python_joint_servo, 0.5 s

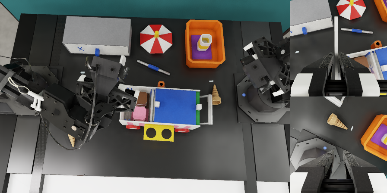R joints 1 -42 35 -1 89 -29, 0 -296 232, 0 17 -98, 86 50 9, 17. L joints -28 6 2 46 98 -102, -29 95 253, 74 -13 -66, -24 -97 -7, 6. Camera -219 13 791, 26 0 -97, 3 -100 1
right.servo_j([0.019, -0.736, 0.605, -0.010, 1.548, -0.509])
right.gripper.move(0.017)
left.servo_j([-0.480, 0.107, 0.036, 0.802, 1.705, -1.783])
left.gripper.move(0.006)

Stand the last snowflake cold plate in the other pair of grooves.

left.servo_j([-0.440, 0.202, -0.225, 0.531, 1.757, -1.888])
left.gripper.move(0.000)
